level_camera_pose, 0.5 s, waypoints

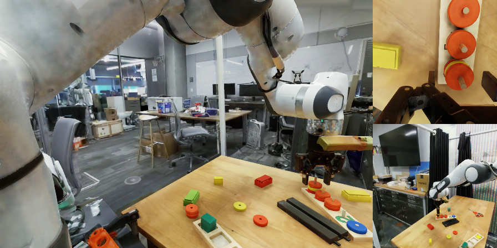R 413 319 555, 0 100 0, -100 0 3, 62. Camera 366, -1 20 98, 100 3 0
R603580389500600500400500503062

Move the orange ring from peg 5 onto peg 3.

R603580389500600500400500503001
